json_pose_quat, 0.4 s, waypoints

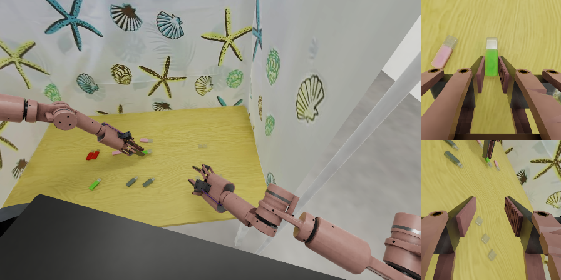R 393 164 107, 53 68 -50, 77 -14 62, 41. L 485 440 32, 28 -42 -86, -84 -54 0, 19. Base. Head 15 50. Camera 59 18 728, 62 16 -77, 25 -97 0
{"right": {"position": [0.393, 0.164, 0.107], "rotation": [0.029, -0.569, -0.655, -0.497], "gripper": 0.041}, "left": {"position": [0.485, 0.440, 0.032], "rotation": [0.125, 0.848, -0.461, 0.231], "gripper": 0.019}, "base": [0.000, 0.000, 0.000], "head": [0.261, 0.873]}

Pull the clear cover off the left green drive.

{"right": {"position": [0.398, 0.174, 0.097], "rotation": [0.028, -0.570, -0.655, -0.495], "gripper": 0.042}, "left": {"position": [0.459, 0.365, 0.067], "rotation": [0.063, 0.727, -0.608, 0.312], "gripper": 0.013}, "base": [0.000, 0.000, -0.003], "head": [0.261, 0.870]}
